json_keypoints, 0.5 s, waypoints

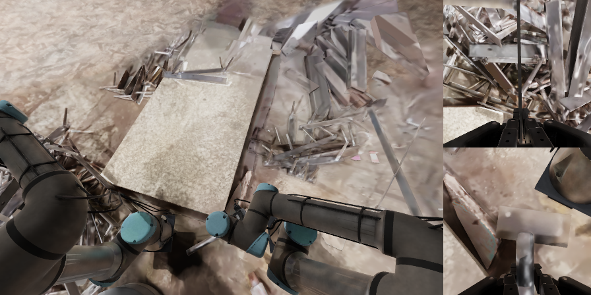R 23 -59 141, 10 -19 -98, -88 -48 1, 26. L 194 764 394, 3 2 -100, 27 96 3, 6. Camera -98 -27 1077, 49 2 -87, 1 -100 -2
{"right": {"points": [11.4, -35.7, 258.6, 43.3, -47.5, 141.2, 2.7, -70.0, 141.6]}, "left": {"points": [189.4, 761.4, 514.2, 197.0, 776.3, 394.7, 190.1, 751.2, 393.9]}}

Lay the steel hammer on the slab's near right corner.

{"right": {"points": [145.5, 74.7, 274.8, 155.2, 49.4, 157.5, 135.0, 49.4, 157.5]}, "left": {"points": [266.6, 583.1, 549.4, 273.0, 594.7, 429.7, 265.1, 576.3, 429.2]}}
